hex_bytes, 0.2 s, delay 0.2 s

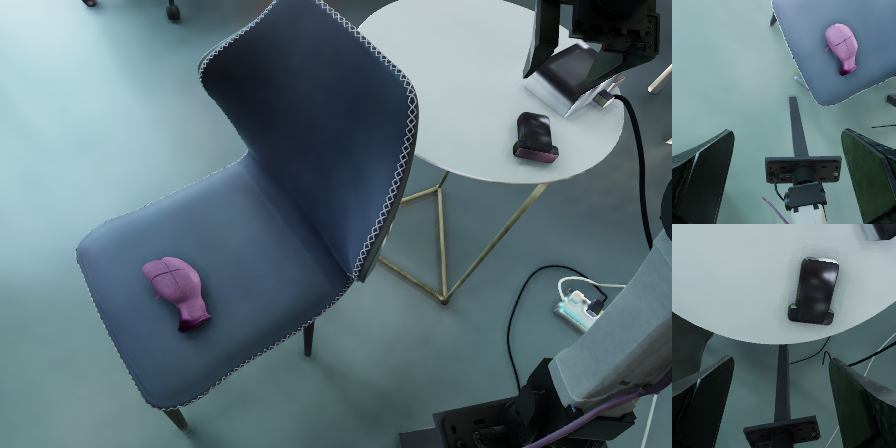R 312 325 423, 3 92 40, 100 0 -8, 78. L -378 263 182, -8 89 45, 98 -1 18, 87. Camera 1162, 7 87 49, 100 -8 0

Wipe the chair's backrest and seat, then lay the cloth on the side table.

6FC57673F83480C72C196800800800800800800000
